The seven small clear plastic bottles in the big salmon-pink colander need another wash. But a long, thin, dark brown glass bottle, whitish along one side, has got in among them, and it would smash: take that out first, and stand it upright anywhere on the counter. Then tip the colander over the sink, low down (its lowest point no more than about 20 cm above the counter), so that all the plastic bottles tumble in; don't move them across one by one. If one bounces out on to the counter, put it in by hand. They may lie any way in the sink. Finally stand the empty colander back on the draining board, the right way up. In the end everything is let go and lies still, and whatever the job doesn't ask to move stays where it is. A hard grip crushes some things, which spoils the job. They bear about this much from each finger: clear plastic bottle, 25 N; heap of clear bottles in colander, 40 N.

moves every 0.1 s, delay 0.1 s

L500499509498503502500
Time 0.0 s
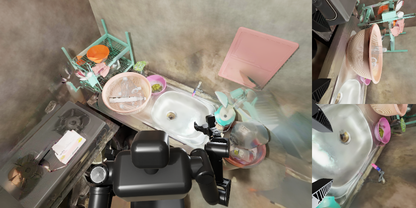C560 R573786383479558579596496528095e576776261 L429790350506527596600500493095e425742213

L500499518496506503500
L499492540494513507500e442532534
L499490557491518511500e424549561
L499479568492522514500
L497474569492521513500
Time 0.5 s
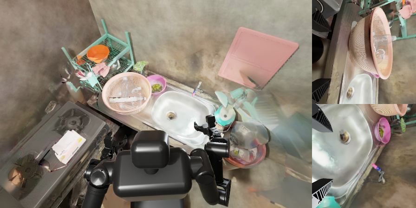C560 R573786383479558579596496528095e576776261 L429791368526547585594507467095e401754235

L494466568494518514500
L493462567496516514500
L497458562496516513500
L497458557496514513500
L496465551495512514500
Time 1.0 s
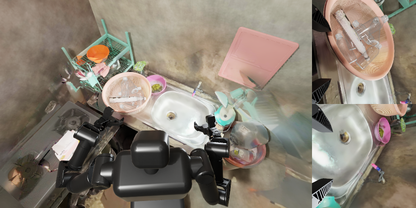C560 R573786383479558579596496528095e576776261 L427775398537564567576520439095e375755286

L496475545492512515500
L496487540489511518494e500441569
L495495537487511520494
L495502535485511522491e522447563
L494505535484511524493e532449560
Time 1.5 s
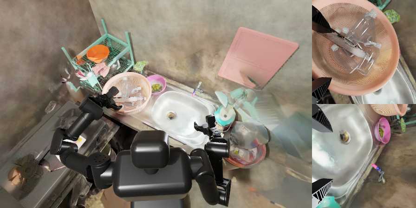C560 R573786383479558579596496528095e576776261 L425771416528586543555522420089e375730321

L494506534484512525492
L492506533485511524494
L491506531487509521493
L491505528488507519495
L492505522490506516495
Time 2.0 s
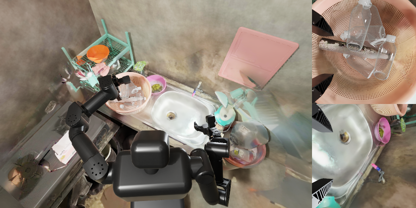C560 R573786383479558579596496528095e576776261 L424775430501599515531514406080e393713344

L493504518492505513500
L494502512495502508500
L496501508497501505500
L496500504
L498500501
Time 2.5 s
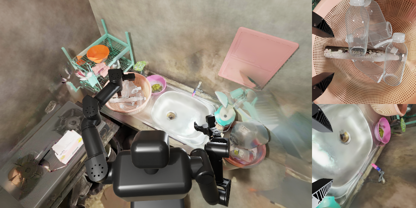C560 R573786383479558579596496528095e576776261 L422777437486599504523507403076e410710352

hold
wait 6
L497507500501500501500
L494515500501501501500
L488532500502503501500
L484544500503505502500
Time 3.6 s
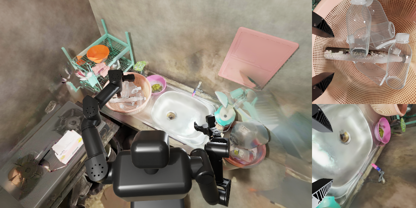C560 R573786383479558579596496528095e576776261 L419780437484599506522509403076e409712352

L484549498502504502494
L487548499501504501494
L490541500501503500495
L491534500
L495525501
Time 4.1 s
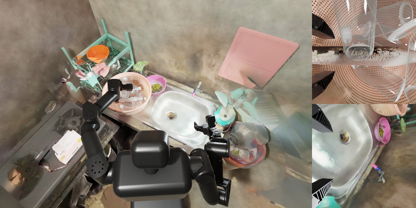C560 R573786383479558579596496528095e576776261 L411803437482598511515514402071e406723350

L498520502
L500513502
L500508500
L501504500500500500491
L502502500500500500491
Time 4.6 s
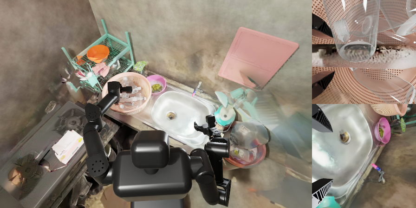C560 R573786383479558579596496528095e576776261 L410809438482598511515514402069e408726350

L502501501500500500482
L501501500500500500482
L501501500500500500482
L501501500500500499482
L501501500500500500482
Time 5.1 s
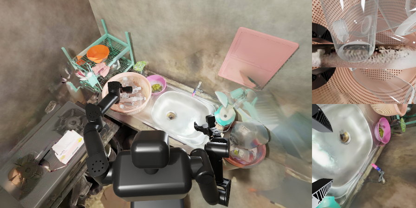C560 R573786383479558579596496528095e576776261 L410809438482598511515513402045e408726350

L501500500500500500482
L500500500500500500491
L500500501500500500491
L500500500500500500491
L500499500
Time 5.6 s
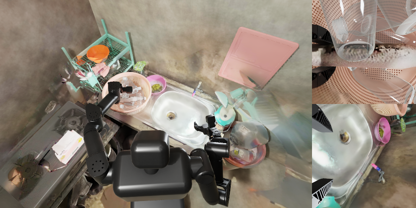C560 R573786383479558579596496528095e576776261 L410809438482598510515513402044e408726350

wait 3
L502496497500499501490
L503492494500497503490
L507482488499494508490
L509474484499492511490
L513470482499491512490
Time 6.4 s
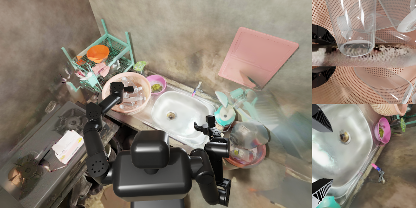C560 R573786383479558579596496528095e576776261 L412804432471596506524513404044e410723351

L513469480499491513490
L512468481499491513490
L511467481500490513490
L506467483500491513490
L503467484500493513490
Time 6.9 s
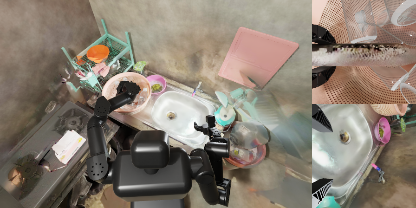C560 R573786383479558579596496528095e576776261 L419789421452587495538516409044e418714354

L494467487500495511490
L488466490500498509490
L479466493501502507490e493461496
L474466494501505506490e486458493
L472463497503507505490
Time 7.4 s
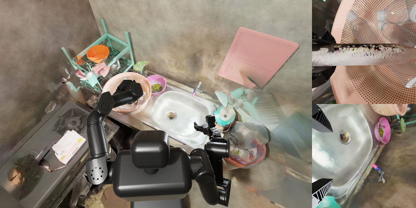C560 R573786383479558579596496528095e576776261 L413774414440580493536519409044e417701353

L473466499504508503490
L478468500506511500490
L481469502508514499490
L486469505511516497490e457475473
L490469506512518495490e455481469
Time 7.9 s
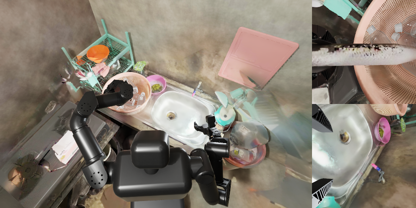C560 R573786383479558579596496528095e576776261 L401760414439578512519529406044e402688344

L491468506513518495490
L491469507513518495490
L493473506511516495490
L493474505511514495490
L495480504508510497490
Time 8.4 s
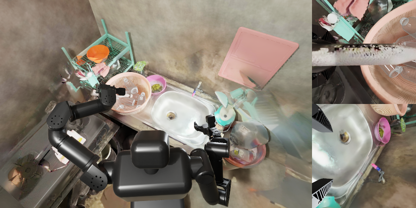C560 R573786383479558579596496528095e576776261 L396746417455576547492549413044e380685326

L497486503505506498490
L500492503503503500490
L499495501
L500497501
L499497501
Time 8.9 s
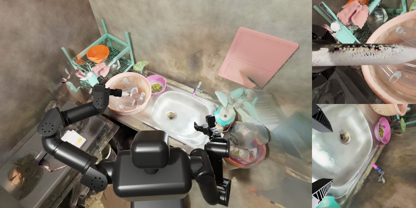C560 R573786383479558579596496528095e576776261 L395743418459575553488553416044e374686320

L499497502
L500497502
L500498501
L500498501
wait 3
L507502498503502498490
L515504496505503496490
L534510490509507492490
